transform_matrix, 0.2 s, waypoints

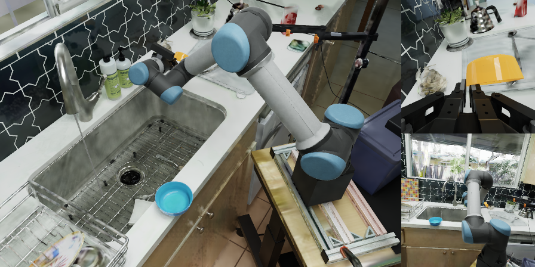R 435 -583 117, -55 -75 -36, -71 65 -26, 5. Camera 635 671 974, -17 -67 -72, -97 25 0
matrix: -0.433 -0.713 -0.552 0.435 -0.113 0.651 -0.751 -0.583 0.894 -0.263 -0.363 0.117; gripper: 0.005

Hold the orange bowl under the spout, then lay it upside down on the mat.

matrix: -0.344 -0.661 -0.667 0.372 -0.132 0.737 -0.663 -0.658 0.930 -0.140 -0.341 0.090; gripper: 0.000
